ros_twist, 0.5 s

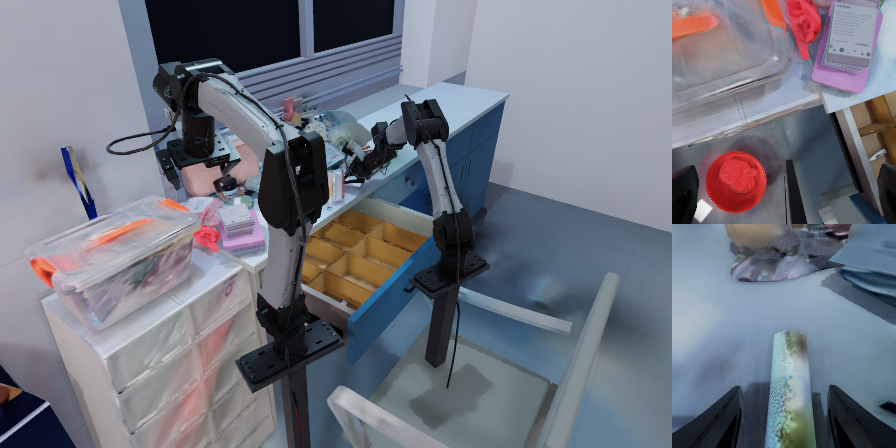R 554 -297 36, 59 52 -61, 69 -72 6, 49. L 271 276 308, 45 -1 -89, 1 -100 2, 98. Camera -552 489 702, 70 -47 -54, -56 -83 0

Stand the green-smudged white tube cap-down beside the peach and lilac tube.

right_twist: {linear: {x: 0.012, y: 0.009, z: -0.034}, angular: {x: -0.01, y: -0.01, z: 0.01}}
right_gripper: {position: 0.050}
left_twist: {linear: {x: 0.000, y: 0.000, z: 0.000}, angular: {x: 0.00, y: 0.00, z: 0.00}}
left_gripper: {position: 0.098}
